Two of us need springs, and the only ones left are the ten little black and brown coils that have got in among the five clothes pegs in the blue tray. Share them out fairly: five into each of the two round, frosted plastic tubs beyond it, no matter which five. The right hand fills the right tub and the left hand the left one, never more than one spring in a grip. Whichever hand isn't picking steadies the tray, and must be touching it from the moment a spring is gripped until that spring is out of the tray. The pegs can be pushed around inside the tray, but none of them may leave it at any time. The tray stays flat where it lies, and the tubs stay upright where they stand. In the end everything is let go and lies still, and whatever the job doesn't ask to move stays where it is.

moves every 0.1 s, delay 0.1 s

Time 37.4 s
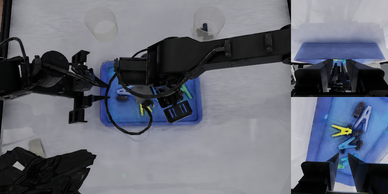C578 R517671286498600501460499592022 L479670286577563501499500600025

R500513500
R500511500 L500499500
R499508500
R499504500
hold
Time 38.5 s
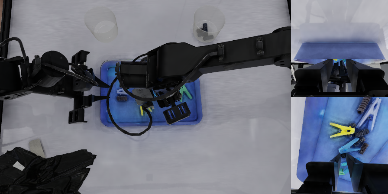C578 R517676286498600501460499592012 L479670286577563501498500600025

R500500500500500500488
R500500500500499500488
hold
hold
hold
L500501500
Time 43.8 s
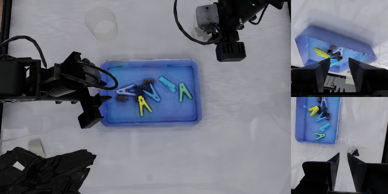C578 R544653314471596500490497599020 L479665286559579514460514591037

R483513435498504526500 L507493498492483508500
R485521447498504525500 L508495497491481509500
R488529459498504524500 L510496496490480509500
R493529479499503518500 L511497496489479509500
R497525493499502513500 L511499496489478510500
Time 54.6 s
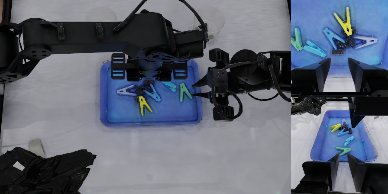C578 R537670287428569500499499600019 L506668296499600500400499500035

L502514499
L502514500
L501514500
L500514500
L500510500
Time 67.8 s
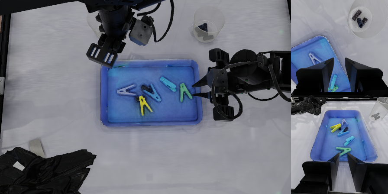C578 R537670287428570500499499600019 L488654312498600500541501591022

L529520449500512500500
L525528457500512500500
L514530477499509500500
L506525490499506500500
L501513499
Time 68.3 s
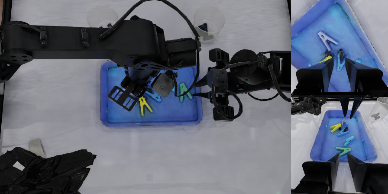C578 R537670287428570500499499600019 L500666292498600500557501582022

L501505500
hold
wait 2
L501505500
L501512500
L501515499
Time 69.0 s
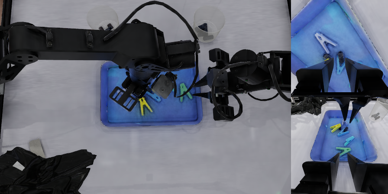C578 R537670287428570500499499600019 L501669292498600500558501582022

L500516499
L500515500
L500514500
L500512500
L499509500
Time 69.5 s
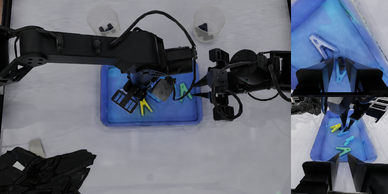C578 R537670287428570500499499600019 L501677292498600500558501582022

L500504500
L499502500
hold
L499502500
L499502500
L499502500
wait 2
L499501500500500500478
L499501500500500500478
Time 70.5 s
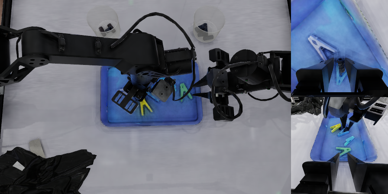C578 R537670287428570500499499600019 L501678292498600500558501582018

L499502500500500501488
L499501500500500501488
R500501499 L500501500500500500488
hold
hold
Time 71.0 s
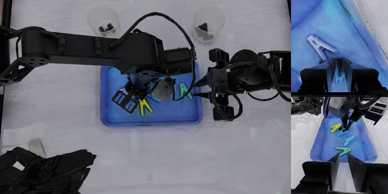C578 R537670287428569500499499600019 L501678292499600500558501582013

R501500500
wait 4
L498485500
L497469500
L491459514500497500490
L485459528500493500490
L476465543501488500490
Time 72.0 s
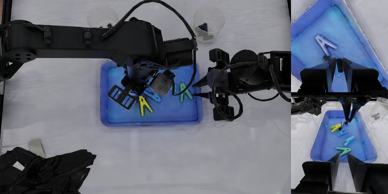C578 R537670287428569500499499600019 L498667295497600500556502583013

L472470549501487500490
L470474554500486499490
L469475554500487499490
L469480554501486500490
L469486553500486500490
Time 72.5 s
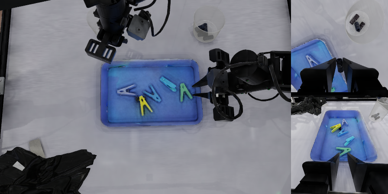C578 R537670287428569500499499600019 L484653320498600500535501594013

L477505542500489500490
R499499500 L484520531501492499490
L494536514
L499543505
L501536501
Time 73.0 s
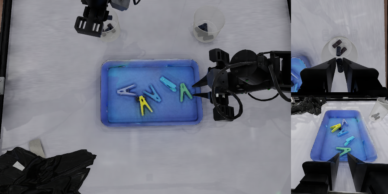C578 R537670287428569500499499600019 L474661335498600500520500598013

L501526501
L501511501
L500503500
hold
hold
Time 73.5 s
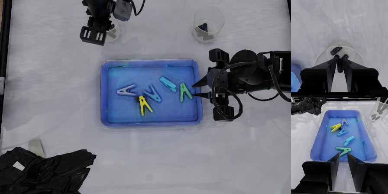C578 R537670287428570500499499600019 L474671335498600500521501598012

hold
L500499500500501500514
L500499500500501500508
L501499500500500500505
R500500501
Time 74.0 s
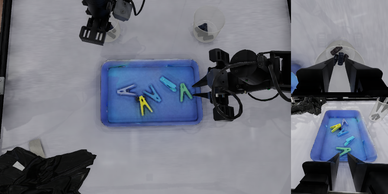C578 R537670287428570500499499600019 L474670335498600500522500598021

hold
hold
hold
L499485500
R500501500 L499469499
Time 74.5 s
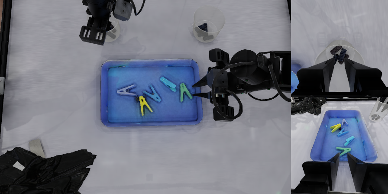C578 R537670287428570500499499600019 L475669336498600500522500598020

L500456495
L501451492500500501500
L509468477500513501500
L515487463500526501500
L522503450500533500500
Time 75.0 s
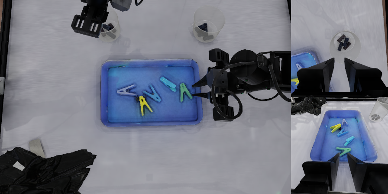C578 R537670287428569500499499600019 L477652329497600500532501595020

L524507444500533500500
L526510440500534500500
L526510440500536500500
L526511441500536500500
L527511441500536500500
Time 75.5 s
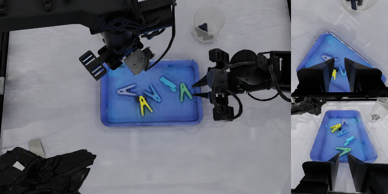C578 R537670287428569500499499600019 L490655302498600501580501560020

L523519452500535500500
L518528461500535500500
L510528480500525500500
L504524491500517500500
L501513499500507500500
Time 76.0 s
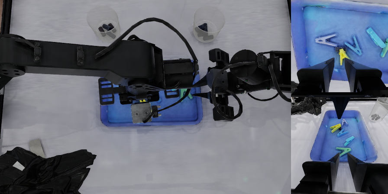C578 R537670287428569500499499600019 L499666284498600501600501510020

L500505500
hold
hold
hold
hold
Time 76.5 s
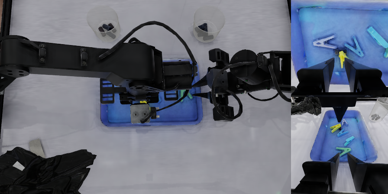C578 R537670287428569500499499600019 L499668284498600500600502505020

L500506500500500500516
L500511501500501500516
L500514501500501500510
L500515500
L500514500
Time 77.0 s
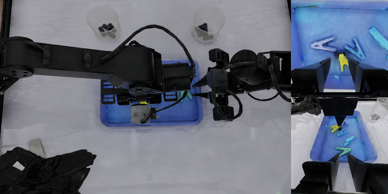C578 R537670287428569500499499600019 L499672284499600500600501505035

L500513500
L500509500
R500499500 L500509500
L500504500
hold
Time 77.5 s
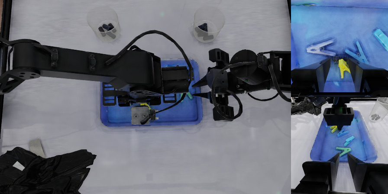C578 R537670287428569500499499600019 L499677284499600500600501505035

hold
hold
L500501500500499501466
L500500500500499500466
L500500500500500500472
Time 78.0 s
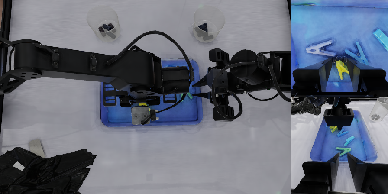C578 R537670287428569500499499600019 L499677284498600500600502505029

L500500500500500500472
L500500500500500500472
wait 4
L500494504
L500488508500500501490
L501485515
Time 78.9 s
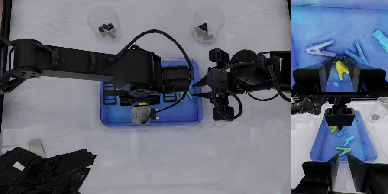C578 R537670287428569500499499600019 L500676285498600500600502506029

L500487519
L500484517
L499480512
L500486505
L500495502
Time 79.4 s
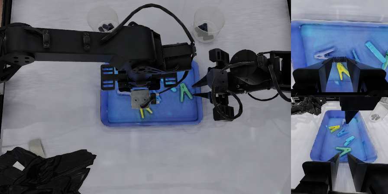C578 R537670287428569500499499600019 L499669292497600500600503506029

hold
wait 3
L495489509500494500490
L489478518500487501490
L481473536500476500490
L475474548500469499490
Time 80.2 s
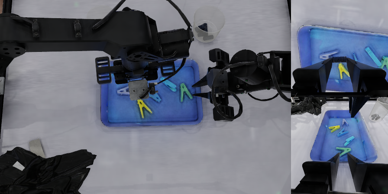C578 R537670287428569500499499600019 L496663297497600500598503518029

L472475556501466499490
L472476555500466500490
L472480555500465500490
L472485557500463499490
L478501547501470499490
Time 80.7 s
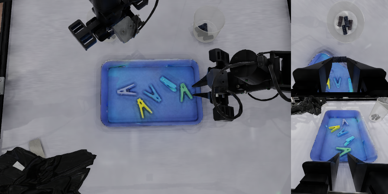C578 R537670287428569500499499600019 L481651324497600499571502570029

L483515535501478499490
L492533517500490500490
L498544506499496500490
L501538501
L501527501
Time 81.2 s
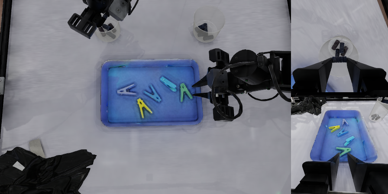C578 R537670287428569500499499600019 L475664335498600500550501586029

L501513501
L500505499
hold
hold
hold
R501493500500500500520 L500500500500500500514
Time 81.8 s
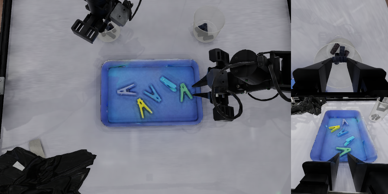C578 R537670287428569500499499600019 L475669335498600500550501586029

R501485500500500500520 L500499500500500500507
R504473500501500501513 L500484500500500500506
R508466500 L500469499
R516466500 L496452498
R520468500 L492443497
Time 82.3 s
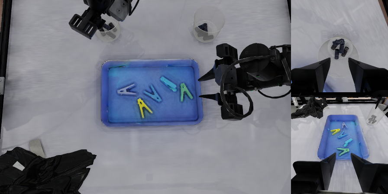C578 R540660287429570500499499600039 L475661335498600500550501586036

R519474500 L477451494500500501500
R516478500 L464464491
R511485500 L467480492
R507488500 L475489494
R503493500 L488497497
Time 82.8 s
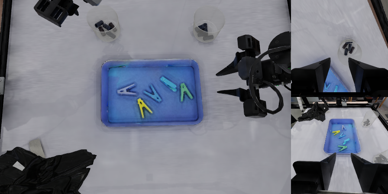C578 R548651287429571500499499600039 L463641332497600499550502587036

R500496500 L496500500
R499498500
R499497500
R499498501
R499498501
R499498500
hold
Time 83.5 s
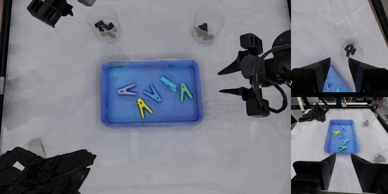C578 R549649287429570500499499600039 L461641332497600499550502587036

hold
hold
hold
hold
hold
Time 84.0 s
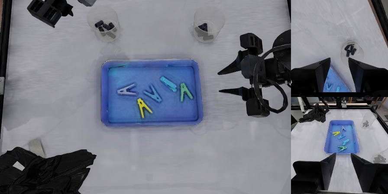C578 R549649287428570500499499600039 L461641332497600499550502587036

hold
hold
hold
hold
hold
